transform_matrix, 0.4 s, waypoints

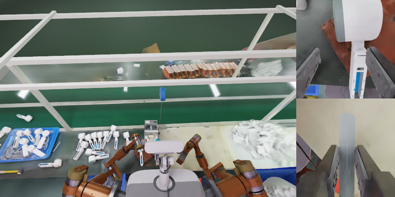R 268 -201 100, 4 5 -100, 80 -60 0, 12. L 337 149 130, 8 1 -100, 9 -100 0, 38. Camera -113 63 1297, 65 -1 -76, -3 -100 -1
right matrix: 0.602 0.797 0.044 0.268 0.796 -0.603 0.053 -0.201 0.069 0.003 -0.998 0.100; gripper: 0.012
left matrix: 0.993 0.092 0.078 0.337 0.092 -0.996 0.006 0.149 0.078 0.001 -0.997 0.130; gripper: 0.038

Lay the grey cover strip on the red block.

right matrix: 0.801 0.597 0.046 0.183 0.596 -0.802 0.027 -0.122 0.053 0.006 -0.999 0.116; gripper: 0.009
left matrix: 0.950 0.160 0.267 0.410 0.152 -0.987 0.048 0.226 0.271 -0.005 -0.963 0.114
